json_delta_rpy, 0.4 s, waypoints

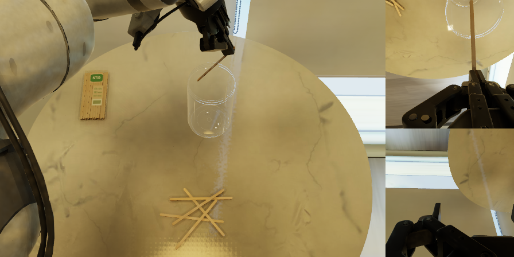R 342 -362 376, 45 1 -89, -1 100 1, 88. L 569 -64 283, -4 -41 -91, 99 -14 2, 4. Camera -3 -2 958, 51 0 -86, 0 -100 0

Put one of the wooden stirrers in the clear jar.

{"left": {"position": {"x": 8.5, "y": -8.6, "z": 14.8}, "rotation": {"roll": -3.2, "pitch": 1.6, "yaw": -1.3}, "grip": 0.00}}
